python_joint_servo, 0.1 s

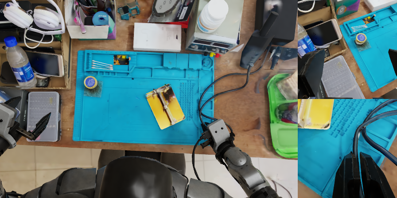R joints 45 -79 -4 -40 54 10 4, 163 -188 24, 55 41 -73, 58 -82 -2, 6. L joints 40 65 104 -36 -62 85 -59, 160 281 217, 73 -32 -60, -36 -93 5, 80. Camera 152 15 853, 9 -2 -100, 10 -99 3
right.servo_j([0.781, -1.371, -0.072, -0.697, 0.947, 0.174, 0.061])
right.gripper.move(0.006)
left.servo_j([0.700, 1.141, 1.819, -0.625, -1.080, 1.491, -1.027])
left.gripper.move(0.080)

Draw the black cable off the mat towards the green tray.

right.servo_j([0.951, -1.350, -0.211, -0.530, 0.837, -0.011, 0.298])
right.gripper.move(0.000)
